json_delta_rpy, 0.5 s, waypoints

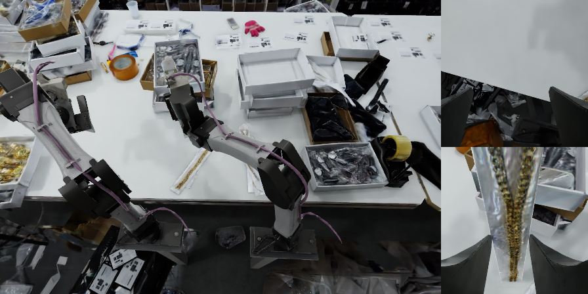R 399 153 240, 89 40 -24, 42 -91 4, 42. L 239 445 270, 49 17 -86, 34 -94 1, 87. Camera -153 -22 878, 51 3 -86, 5 -100 0

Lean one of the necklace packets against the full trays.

{"right": {"position": {"x": 41.5, "y": 11.0, "z": -22.1}, "rotation": {"roll": 1.9, "pitch": -4.2, "yaw": -11.8}, "grip": 0.32}, "left": {"rotation": {"roll": -0.1, "pitch": 0.0, "yaw": 0.0}}}
